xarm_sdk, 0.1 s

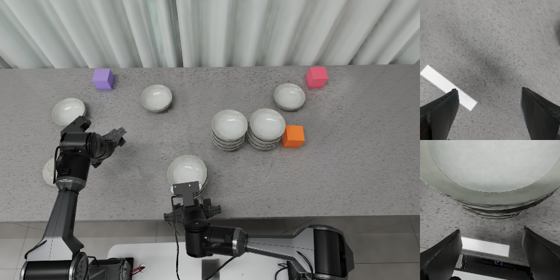R 175 53 58, 53 10 -84, 15 -99 -3, 65. L 338 300 122, 40 7 -91, 61 -76 21, 67. Camera 0 5 850, 44 -2 -90, -3 -100 0
right.set_servo_cartesian([175.0, 53.2, 58.4, -178.2, -32.5, 7.8])
right.set_gripper_position(555)
left.set_servo_cartesian([338.4, 299.9, 122.4, 166.9, -20.2, 43.3])
left.set_gripper_position(573)

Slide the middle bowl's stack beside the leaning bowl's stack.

right.set_servo_cartesian([181.4, 40.8, 71.8, -180.0, -34.4, 7.8])
right.set_gripper_position(562)
left.set_servo_cartesian([343.8, 373.7, 116.4, 172.3, -21.1, 39.4])
